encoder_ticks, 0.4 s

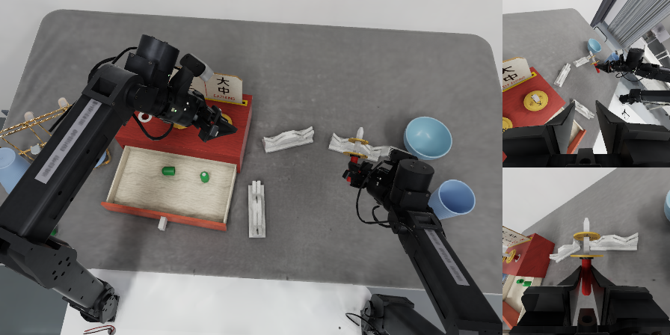R joints -2 68 31 0 -23 21, 337 -253 103, 72 35 -61, 1 -87 -49, 16. L joints -22 99 102 -62 40 9, 335 44 271, 11 -74 -67, -70 -53 48, 35. Camera -1 -8 876, 38 0 -92, 5 -100 2
2024,2825,2397,2048,1790,2282,16,1799,3169,3210,1341,2499,2147,35

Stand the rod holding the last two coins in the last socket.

2207,2767,2307,2218,1941,2348,0,1780,3213,3253,1274,2462,2223,36
